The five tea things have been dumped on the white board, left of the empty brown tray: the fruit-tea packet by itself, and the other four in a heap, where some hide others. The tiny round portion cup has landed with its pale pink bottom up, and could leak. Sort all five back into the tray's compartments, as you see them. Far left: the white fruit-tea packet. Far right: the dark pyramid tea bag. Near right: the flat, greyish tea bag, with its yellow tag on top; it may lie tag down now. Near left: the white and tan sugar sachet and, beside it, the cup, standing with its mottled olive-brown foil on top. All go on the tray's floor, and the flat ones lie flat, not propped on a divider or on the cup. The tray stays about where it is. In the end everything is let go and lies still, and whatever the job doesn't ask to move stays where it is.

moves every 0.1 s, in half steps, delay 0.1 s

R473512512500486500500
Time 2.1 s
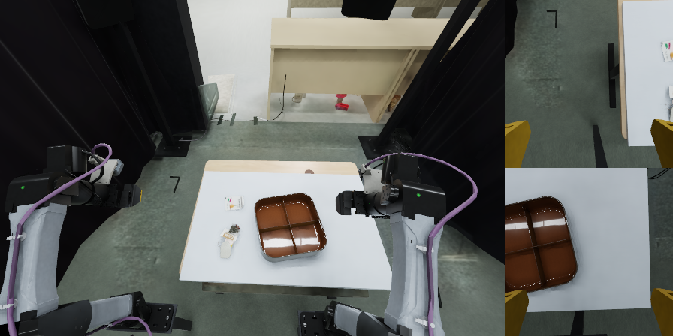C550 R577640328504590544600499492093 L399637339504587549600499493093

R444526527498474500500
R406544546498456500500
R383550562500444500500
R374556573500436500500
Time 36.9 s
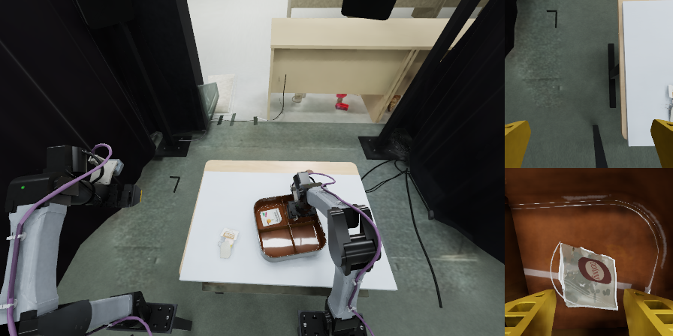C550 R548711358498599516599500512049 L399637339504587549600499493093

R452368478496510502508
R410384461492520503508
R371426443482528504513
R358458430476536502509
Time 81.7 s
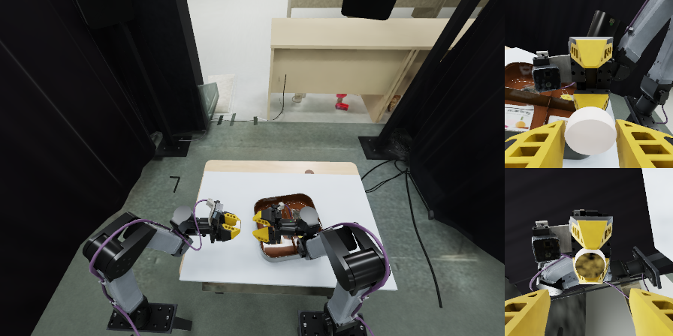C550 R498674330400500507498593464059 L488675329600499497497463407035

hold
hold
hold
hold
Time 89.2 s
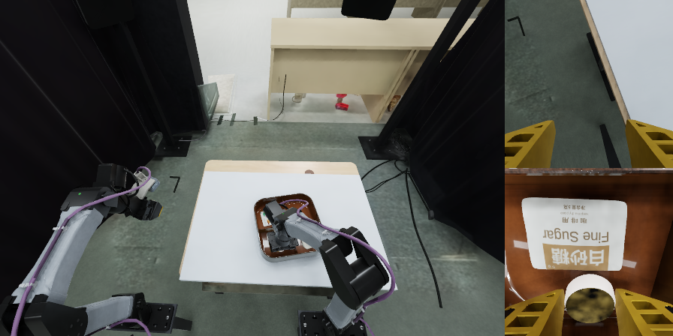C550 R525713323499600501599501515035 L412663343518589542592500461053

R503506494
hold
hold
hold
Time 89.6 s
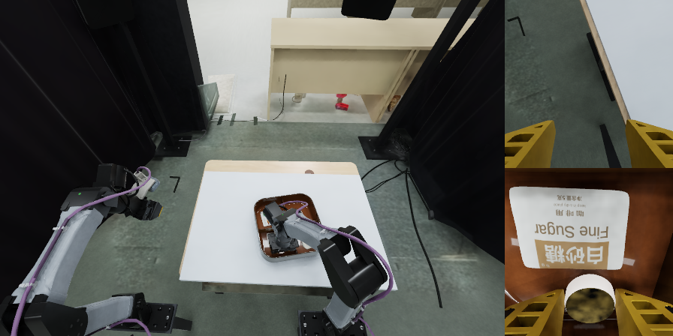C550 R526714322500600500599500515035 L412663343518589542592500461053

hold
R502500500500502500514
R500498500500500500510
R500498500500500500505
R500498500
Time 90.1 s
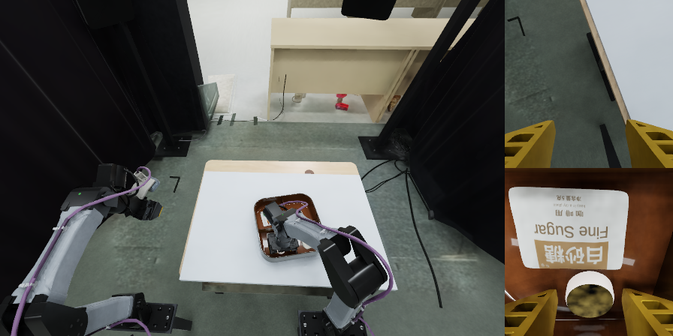C550 R526714322500600500599500515046 L412663343518589542592500461053

hold
R500500500
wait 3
R500466500
R500432500
R502388504
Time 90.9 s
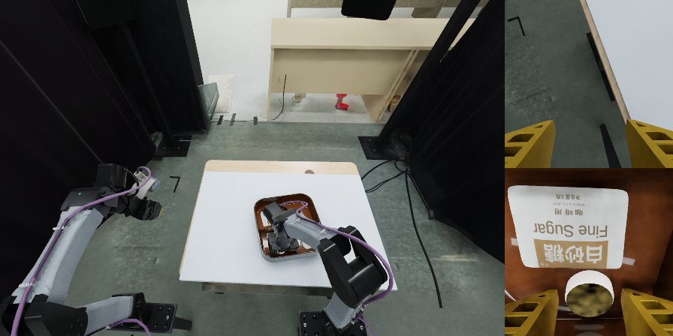C550 R526713321501600499599499515045 L412663343518589542592500461053

R505352508506498501500
R528340520521488506500
R553346528529478508500
R576366542539466509500
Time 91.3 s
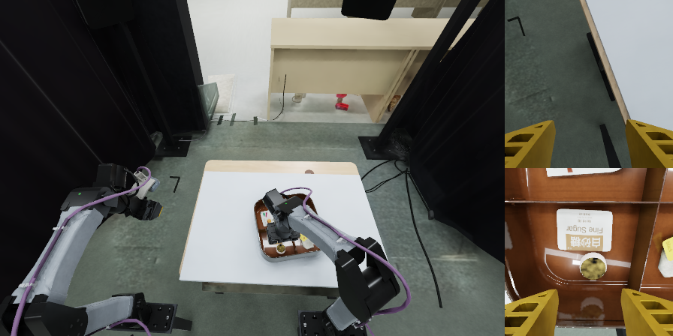C550 R525694326497600507599502516045 L412663343518589542592500461053

R583378559547458508500
R567402555545458508500
R542418549541458509500
R513442533529466508500
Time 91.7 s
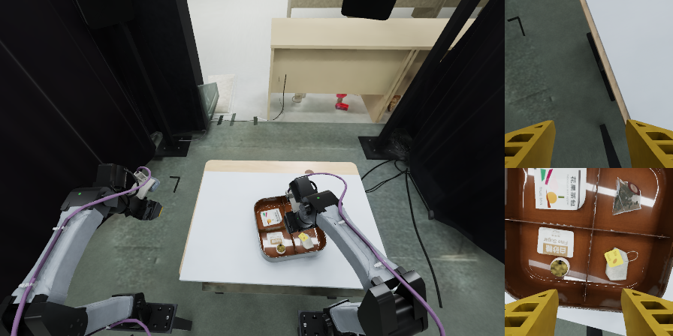C550 R539679332493597523596500527045 L412663343518589542592500461053

R494454527523474508500
R486460525521482510500
R486460525519488510500
R486460525519490512500
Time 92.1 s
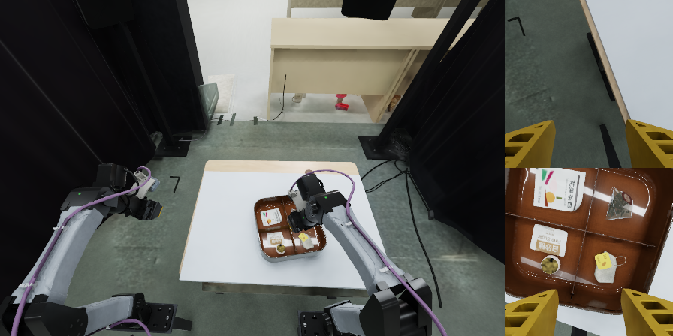C550 R541677333492596525593498536045 L412663343518589542592500461053

R486460523519492512500
R490466521517494511500
R493476515513496507500
R495488508506498503500
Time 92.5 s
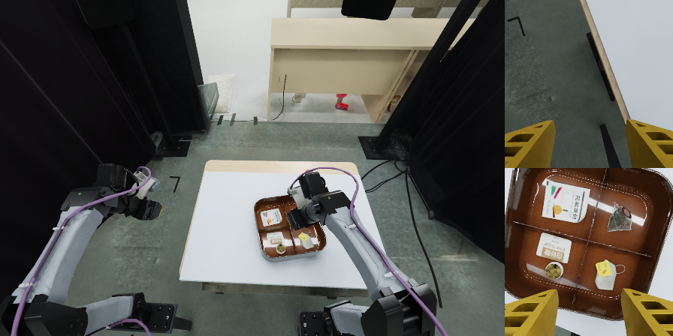C550 R540673335487594531592500539045 L412663343518589542592500461053

R498498504
hold
hold
hold
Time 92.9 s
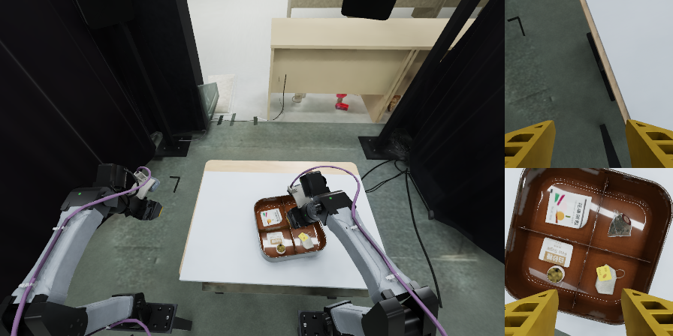C550 R539672336486593533592500540045 L412663343518589542592500461053

hold
hold
hold
hold
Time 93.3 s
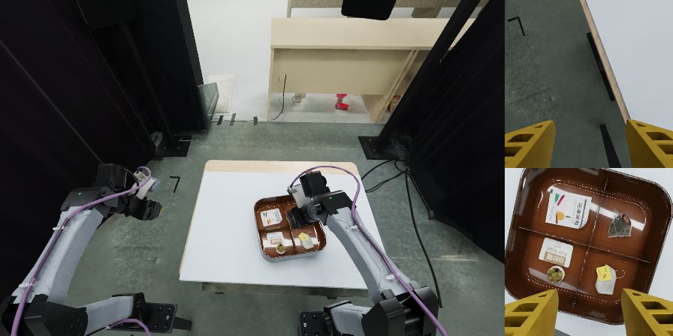C550 R539672336486593533592500540045 L412663343518589542592500461053

hold
hold
hold
hold
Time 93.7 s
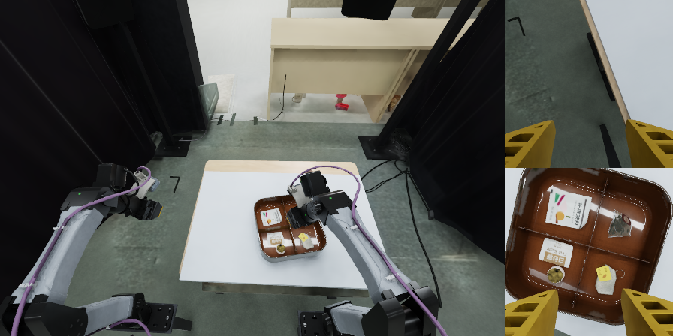C550 R539672336486593533592500540045 L412663343518589542592500461053

hold
hold
hold
hold
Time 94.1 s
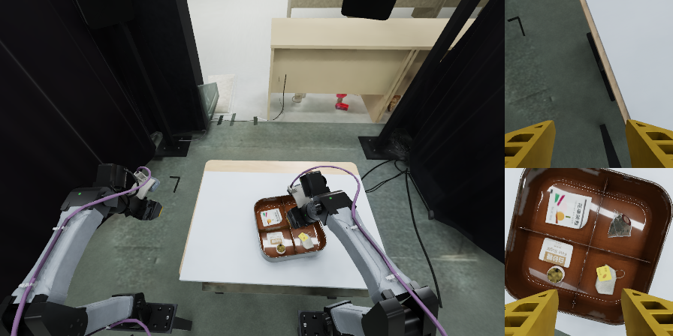C550 R539672336486593533592500540045 L412663343518589542592500461053

done
